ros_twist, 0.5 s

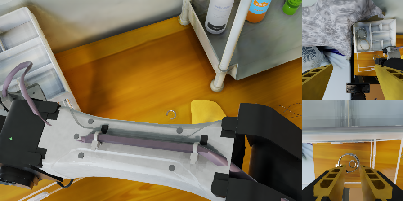R 269 85 105, 28 1 -96, 6 -100 1, 28. L 282 268 310, 47 -2 -88, -1 -100 2, 94. Camera 68 1 743, 32 -14 -94, -39 -92 0

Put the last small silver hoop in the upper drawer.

right_twist: {linear: {x: 0.001, y: -0.072, z: 0.123}, angular: {x: -0.02, y: 0.03, z: 0.15}}
right_gripper: {position: 0.027}
left_twist: {linear: {x: 0.000, y: 0.000, z: 0.000}, angular: {x: 0.00, y: 0.00, z: 0.00}}
left_gripper: {position: 0.094}
